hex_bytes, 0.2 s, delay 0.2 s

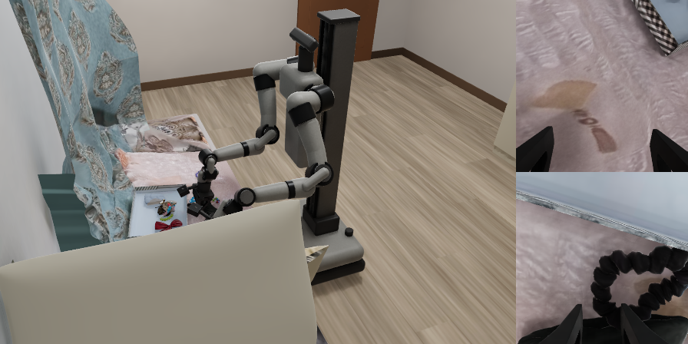R -247 1223 1523, -19 98 -9, -43 0 90, 24. L -211 1121 1221, -60 76 23, 36 1 93, 61. Base. Camera 1242, 0 56 83, 100 0 0

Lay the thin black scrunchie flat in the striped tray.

81F7F283B80A7F7805B3D8008008008008008004C9800800800
